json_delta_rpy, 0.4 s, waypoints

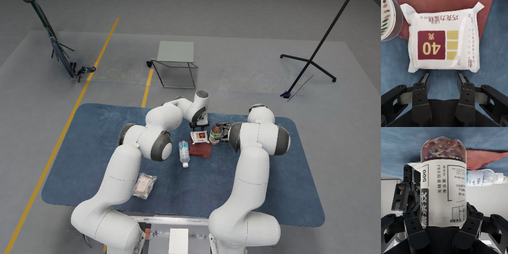R 558 -212 101, 0 97 -23, -100 1 2, 63. L 637 -109 26, -2 1 -100, -14 99 2, 42. Camera -115 -35 1162, 56 -2 -83, 1 -100 3

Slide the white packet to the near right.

{"right": {"position": {"x": 2.0, "y": -1.0, "z": -11.8}, "rotation": {"roll": -1.0, "pitch": -1.0, "yaw": 0.0}, "grip": 0.35}, "left": {"position": {"x": -34.1, "y": -0.4, "z": 1.9}, "rotation": {"roll": -0.3, "pitch": -1.1, "yaw": 0.0}, "grip": 0.49}}
